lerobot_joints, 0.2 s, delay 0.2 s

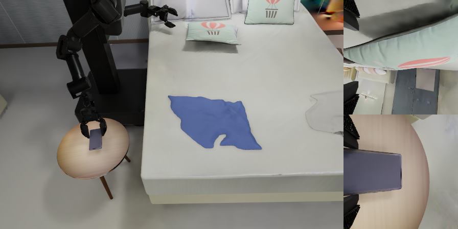R joints 53 -3 -51 -89 -65 18 -13, -124 -681 -61, 11 -63 -77, -98 -17 0, 76. L joints 16 21 37 -88 119 65 8, 403 346 136, 84 -50 -21, 23 -1 97, 82. Camera 400 -1508 1110, -3 65 -76, 100 0 -5
{"right_j1.pos": 52.5, "right_j2.pos": -2.9, "right_j3.pos": -50.8, "right_j4.pos": -89.3, "right_j5.pos": -64.6, "right_j6.pos": 18.2, "right_j7.pos": -13.4, "right_grip.pos": 93, "left_j1.pos": 15.9, "left_j2.pos": 20.9, "left_j3.pos": 37.2, "left_j4.pos": -88.1, "left_j5.pos": 118.6, "left_j6.pos": 65.0, "left_j7.pos": 8.3, "left_grip.pos": 100}

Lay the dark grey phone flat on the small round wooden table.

{"right_j1.pos": 52.2, "right_j2.pos": -2.4, "right_j3.pos": -50.1, "right_j4.pos": -88.7, "right_j5.pos": -63.8, "right_j6.pos": 17.3, "right_j7.pos": -13.1, "right_grip.pos": 43, "left_j1.pos": 15.9, "left_j2.pos": 20.9, "left_j3.pos": 37.2, "left_j4.pos": -88.1, "left_j5.pos": 118.6, "left_j6.pos": 65.0, "left_j7.pos": 8.3, "left_grip.pos": 100}
